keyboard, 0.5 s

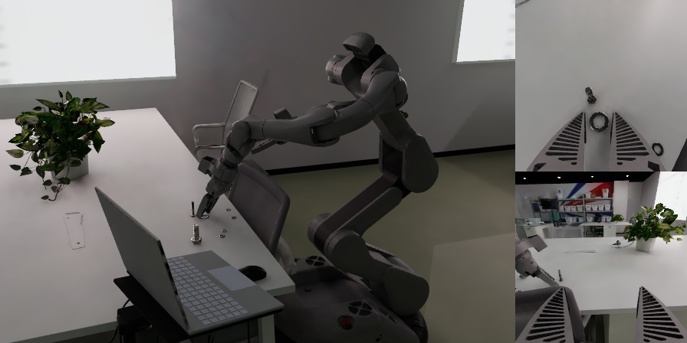R -36 646 2063, -90 32 -30, -32 1 95, 119. L -198 808 1775, -41 88 23, 49 1 87, 46. Camera 829, 0 34 94, 100 0 0

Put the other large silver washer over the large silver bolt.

L> a1 f3 x5
